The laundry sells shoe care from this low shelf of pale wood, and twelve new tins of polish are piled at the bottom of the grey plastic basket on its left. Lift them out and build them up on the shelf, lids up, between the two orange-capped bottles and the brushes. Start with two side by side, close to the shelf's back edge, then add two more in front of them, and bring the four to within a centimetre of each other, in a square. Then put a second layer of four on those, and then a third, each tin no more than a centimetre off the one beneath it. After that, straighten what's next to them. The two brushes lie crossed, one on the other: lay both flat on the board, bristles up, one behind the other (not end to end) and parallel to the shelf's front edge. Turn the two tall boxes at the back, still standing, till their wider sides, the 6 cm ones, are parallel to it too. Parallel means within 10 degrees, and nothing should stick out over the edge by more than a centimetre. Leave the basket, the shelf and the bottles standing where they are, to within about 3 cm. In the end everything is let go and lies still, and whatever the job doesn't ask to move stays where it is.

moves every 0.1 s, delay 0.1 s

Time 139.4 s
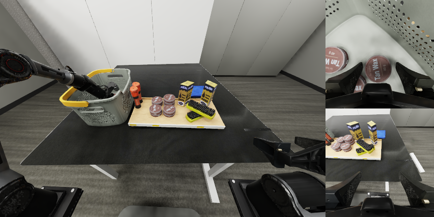C543 R575562281499563577600501501106 L423607368532589534574499433080

L500500500500500500460
L500499501500500500460
L500500500500500500460
L500500500500500500460
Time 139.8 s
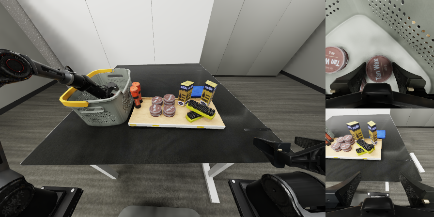C543 R575562281499563577600501501106 L423607368532589534574499433072

L500486500
L500473500
L500450501
L500428502502501500490
L500414503505501498490
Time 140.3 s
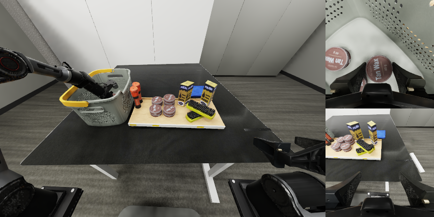C543 R575562281499563577600501501106 L423597368532589533574497433072

L500409501507502496490
L501410500509503493490
L503411498510504492490
L523422497510506491490
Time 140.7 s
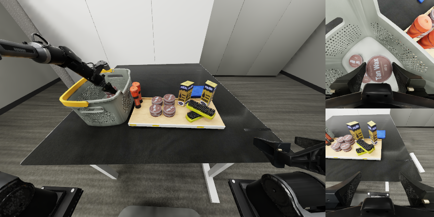C543 R575562281499563577600501501106 L422571370538584538573498431072

L543431496509507492490
L565454494505508495490
L579472492502508498490
L584485491499508500490
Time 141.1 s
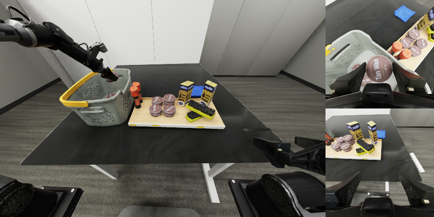C543 R575562281499563577600501501106 L439555369547579540567498426072

L582491492499507502490
L579497495500506503490
L578504495499506503490
L575515496499506503490
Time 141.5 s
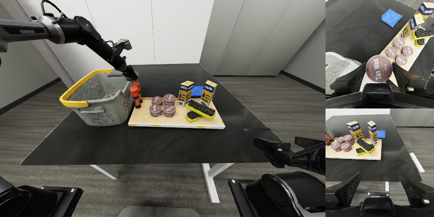C543 R575562281499563577600501501106 L466555366548581534560498420072

L572522496499506503490
L559539497498506505490
L548551499498506507490
L528553501498504508490
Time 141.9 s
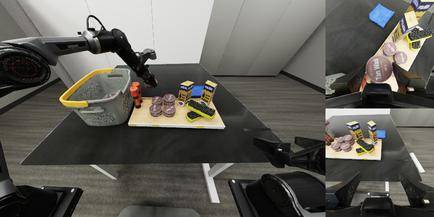C543 R575562281499563577600501501106 L487569364546585525553497415072

L514549503498503509490
L505533504500501506490
L502520505
L502510505503499500490
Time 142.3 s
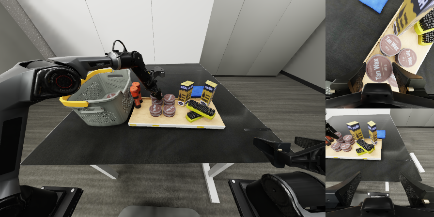C543 R575562281499563577600501501106 L490585363539590520551497414072

L503507503
L503507501
L503505500
L503502500
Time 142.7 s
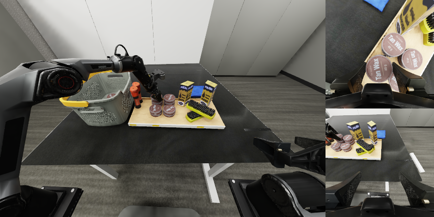C543 R575562281499563577600501501106 L490588364539589522552498415072

L503499500
L503498500
L503497499
L503497499
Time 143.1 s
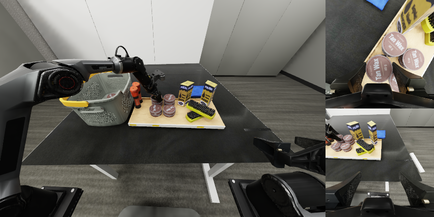C543 R575562281499563577600501501106 L490588364539589522552499415072

L503497499
L502496500
L501496501
L500497501
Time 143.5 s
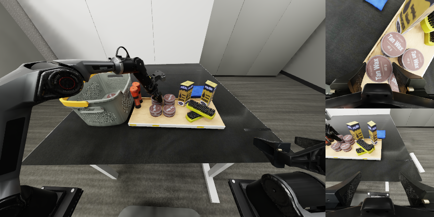C543 R575562281499563577600501501106 L490588364539589522551499414072

L500497501
L500497501
L500497501
L500497501
L500497501
L500498501
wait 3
L500500500
L500502500
L500502500500500500514
L500502500500500500513
L500502500500500500511
L500503499
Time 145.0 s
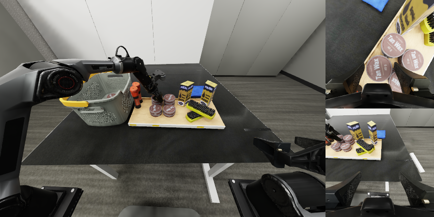C543 R575562281499563577600501501106 L491588364540589523551499414083

L499503499
L499503499
L499490498499500500500
L499477498500500499500
L498454499502499496500
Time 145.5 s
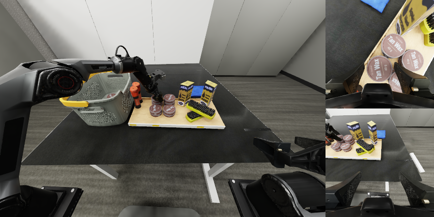C543 R575562281499563577600501501106 L491586364540589523551500414083

L496434501504497493500
L480429507504488492500
L465431512503480493500
L445452519501474495500
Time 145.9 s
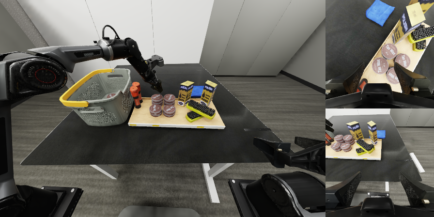C543 R575562281499563577600501501106 L488564366544584532558501418083

L431472524499471498500
L422490526498470501500
L419502526496469503500
L419506527496468502506
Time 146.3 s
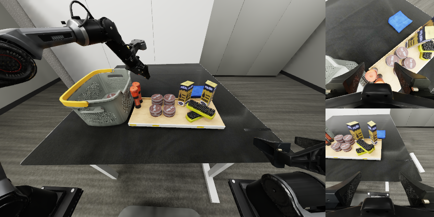C543 R575562281499563577600501501106 L465556374533583545581500441083

L419505527497467502506
L420504526499467501505
L419503526500467500500
L420508526502465500500
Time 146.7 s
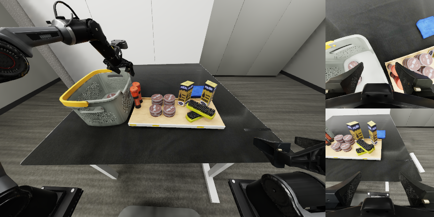C543 R575562281499563577600501501106 L440557383514585551596500473090

L421513528504463500500
L426529527504462500500
L430542525504462501500
L442558520503464501500
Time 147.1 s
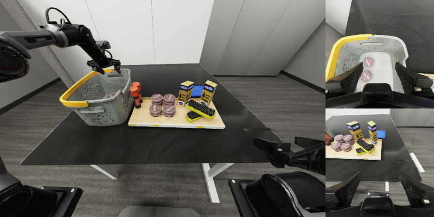C543 R575562281499563577600501501106 L419560390495582557600501508090

L451571516502467501500
L465578511501474501500
L475581507501481501500
L485568503501489501500
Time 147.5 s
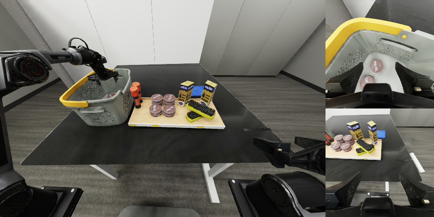C543 R575562281499563577600501501106 L405584396473580553590501544090

L492556502501495501500
L495533501
L497517501
L497508500
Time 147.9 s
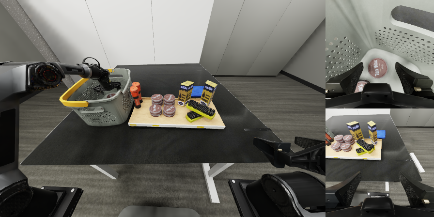C543 R575562281499563577600501501106 L403596396471579553588501547090

L497507499
L496507498
L497507498
L497507498
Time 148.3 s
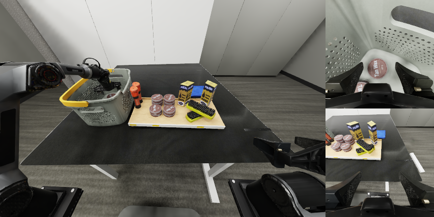C543 R575562281499563577600501501106 L403596396470579554588501547090

L498506499
L498504499
L499502500
hold
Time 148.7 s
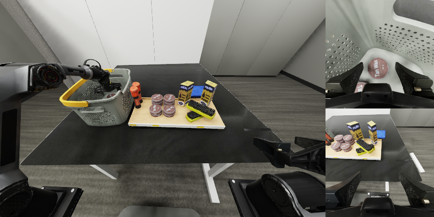C543 R575562281499563577600501501106 L403598396470579553588502547090

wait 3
L497507500
L495516500
L496521499
L497523499
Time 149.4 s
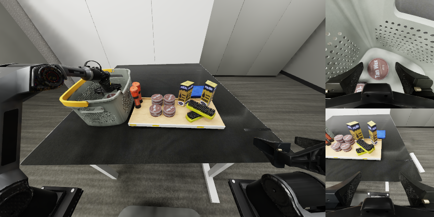C543 R575562281499563577600501501106 L402601396470579553588502547090

L499518499
L500512500
L500506500
L500502500
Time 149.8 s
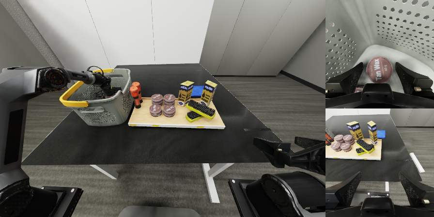C543 R575562281499563577600501501106 L401606396470579553588502547090

hold
hold
L500501499499499500460
L500500499499499500460
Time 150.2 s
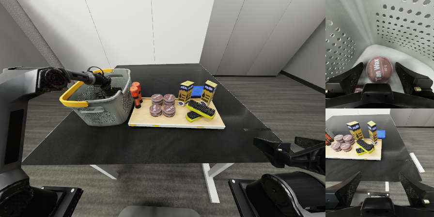C543 R575562281499563577600501501106 L402606395470579553588502547076

L499500499500500500460
L499500500500500500460
L499500500500499500460
L500500500500500500460
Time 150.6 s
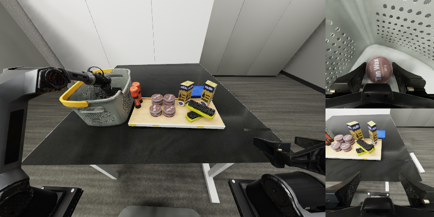C543 R575562281499563577600501501106 L402606395470579553588502547072

L500485500
L499471500
L500446499
L502422502
L508405502503504499490
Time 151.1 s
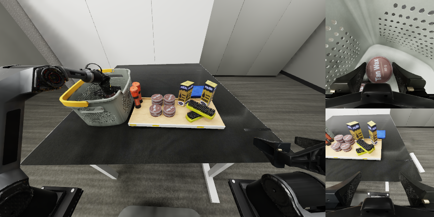C543 R575562281499563577600501501106 L401597394469581550588504548072

L514401498503508499490
L528409489502515499490
L541418482502520499490
L557433474502524499490
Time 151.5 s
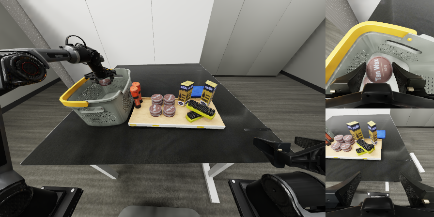C543 R575562281499563577600501501106 L406570392475581554593503538072

L568444468502526499490
L575462463501526499490
L578477459501526499490
L579487458501525499490
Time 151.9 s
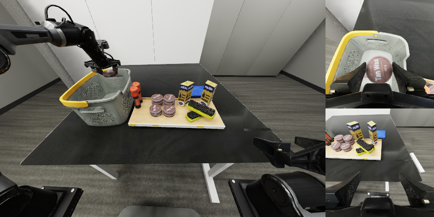C543 R575562281499563577600501501106 L428556381491581558599503511072

L580490459502524498490
L580490461503523498490
L580489460503522498490
L580492460503522497490
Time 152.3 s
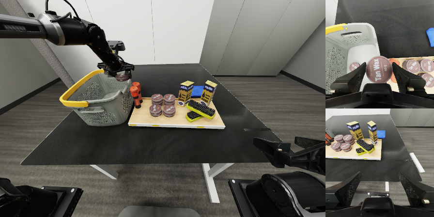C543 R575562281499563577600501501106 L449556368504582557599503488072

L579496460503521497490
L576506461503522497490
L574515461503523497490
L562533467503523497490
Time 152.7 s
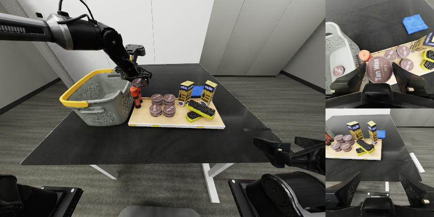C543 R575562281499563577600501501106 L476560353520582554593502462072

L553548473503522497490
L535555484502517498490
L521556492501511498490
L512540498501506497490
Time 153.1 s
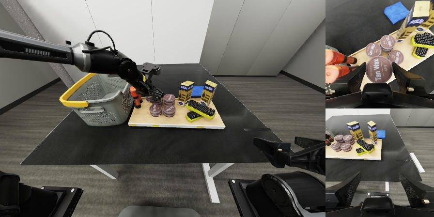C543 R575562281499563577600501501106 L487578345530582549583503444072

L508526502502503497490
L506514504502501497490
L505509506502500497490
L504506505502500497490
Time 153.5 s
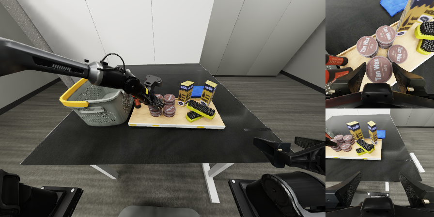C543 R575562281499563577600501501106 L489586345533581548582501443072

L503505505
L503502503
L503499503
L503498502
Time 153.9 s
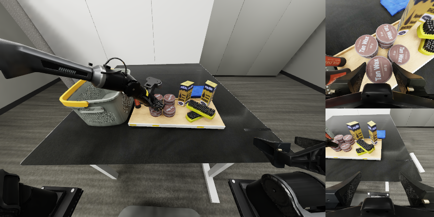C543 R575562281499563577600501501106 L489588346533581549582501443072

L503497502
L503497502
L503497502
L502498502
L501499501
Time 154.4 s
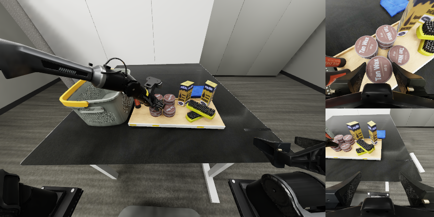C543 R575562281499563577600501501106 L489587346534580549582500443072

hold
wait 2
L500502500
L500503500
L500503500500500500514
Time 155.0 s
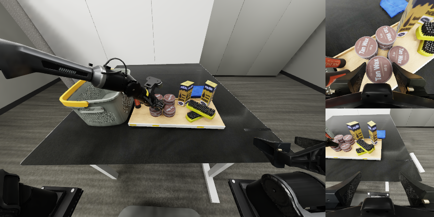C543 R575562281499563577600501501106 L489587346534580550582500443072

L500502500500500501513
L500501500500500501511
hold
hold
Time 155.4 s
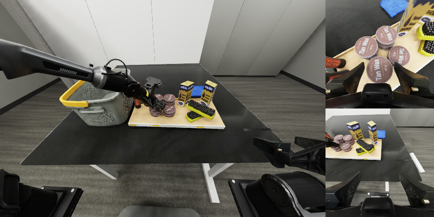C543 R575562281499563577600501501106 L489588347534579550582501443083

hold
L500488499
L500475499499499500500
L495452501500494500500
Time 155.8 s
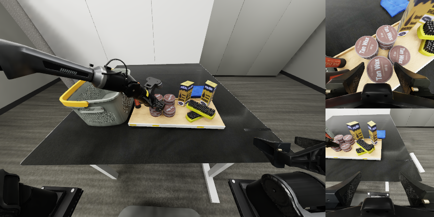C543 R575562281499563577600501501106 L489587346533581549582502443083

L492432503500489499500
L476425507500481499500
L461428510500477500500
L442447514499473500500
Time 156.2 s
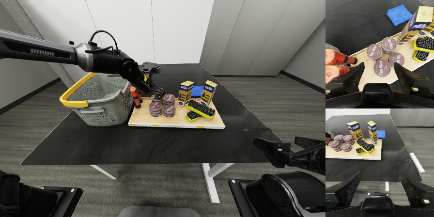C543 R575562281499563577600501501106 L485566349525580554590501457083

L430462517499472501500
L422478520499471500500
L420487520499473500500
L420491520500473500506
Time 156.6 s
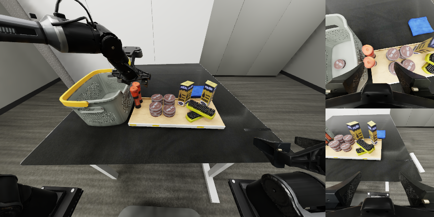C543 R575562281499563577600501501106 L462558356507581558599501486083

L419494519499474500506
L419497517498474501505
L419498517498474501500
L421503518499472500500
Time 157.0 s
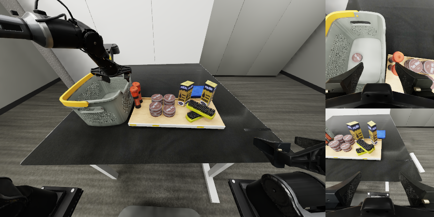C543 R575562281499563577600501501106 L436557363489582556599502516090

L423510519499471500500
L428526518499470500500
L433537516498470500500
L445551513499473500500
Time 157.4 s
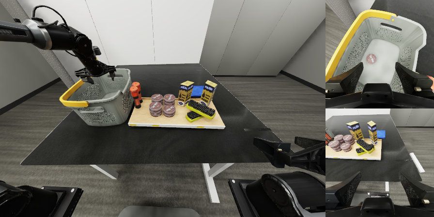C543 R575562281499563577600501501106 L412564369472583548588503548090

L455559512500475500500
L470565509501482499500
L480571505500487500500
L490561501500493500500
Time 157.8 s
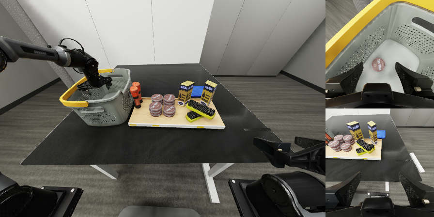C543 R575562281499563577600501501106 L401585372461583539574503567090

L495549500501497500500
L497526500
L498510500
L498502500
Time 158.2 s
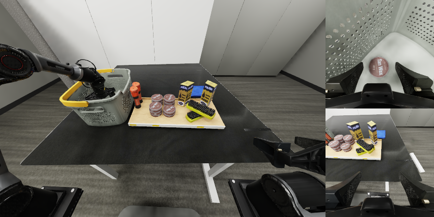C543 R575562281499563577600501501106 L400597372461583539573502569090

L498500499
L497501498
L497501498
L498501498
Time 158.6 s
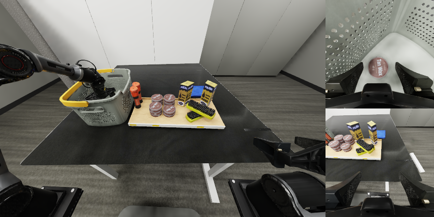C543 R575562281499563577600501501106 L400597373461583539573502569090

hold
hold
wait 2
L499508500
L498517499
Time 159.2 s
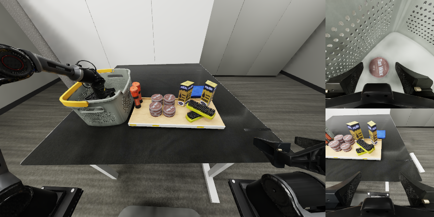C543 R575562281499563577600501501106 L400598372460583539573502569090

L498522499
L498524499
L499519500
L500513500
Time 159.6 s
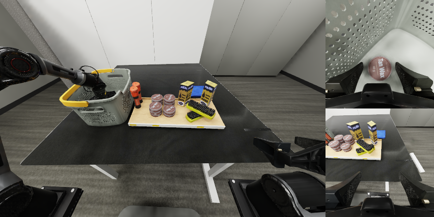C543 R575562281499563577600501501106 L399604372460583539573502569090

L500508500
L500505500
L501503500
L501503499
